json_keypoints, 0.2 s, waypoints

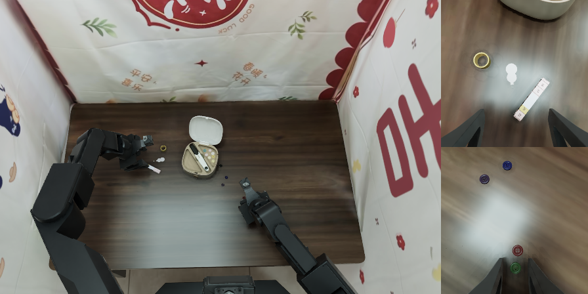R 401 -82 19, 48 28 -83, 51 -86 0, 23. L 546 260 58, 9 -50 -86, -98 -18 0, 59. Camera 56 24 1254, 40 -2 -91, -2 -100 1
{"right": {"points": [343.6, -115.5, 119.0, 390.4, -63.4, 19.1, 412.2, -100.5, 19.2]}, "left": {"points": [535.6, 319.7, 161.5, 507.7, 252.7, 58.0, 585.3, 267.3, 57.8]}}

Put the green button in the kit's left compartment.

{"right": {"points": [341.4, -118.7, 113.2, 387.6, -66.3, 13.2, 409.9, -104.2, 13.3]}, "left": {"points": [535.8, 319.5, 161.7, 507.5, 252.5, 58.2, 585.8, 267.2, 58.0]}}
